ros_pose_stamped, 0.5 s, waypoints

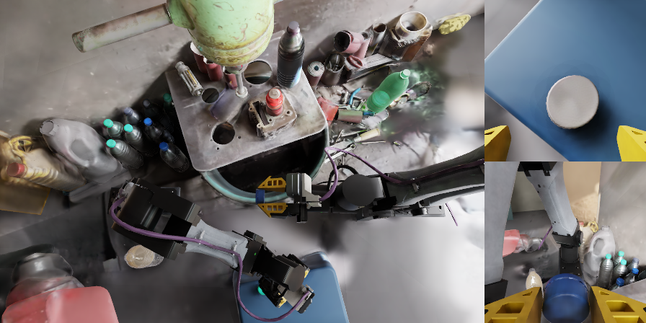R -22 5 215, 3 100 2, 100 -3 0, 29. L -224 -68 -30, -42 -46 -78, -75 66 1, 72. Camera -126 -9 812, 29 10 -95, 2 -100 -9
right_pose: {position: {x: -0.0225, y: 0.0046, z: 0.2150}, orientation: {x: -0.503, y: -0.489, z: -0.512, w: 0.495}}
right_gripper: {position: 0.0289}
left_pose: {position: {x: -0.2243, y: -0.0676, z: -0.0299}, orientation: {x: 0.389, y: -0.860, z: 0.130, w: 0.303}}
left_gripper: {position: 0.0720}

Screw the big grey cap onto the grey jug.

right_pose: {position: {x: -0.0223, y: 0.0046, z: 0.2149}, orientation: {x: -0.502, y: -0.489, z: -0.513, w: 0.495}}
right_gripper: {position: 0.0192}
left_pose: {position: {x: -0.2427, y: -0.0728, z: -0.0553}, orientation: {x: 0.456, y: -0.831, z: 0.142, w: 0.285}}
left_gripper: {position: 0.0727}
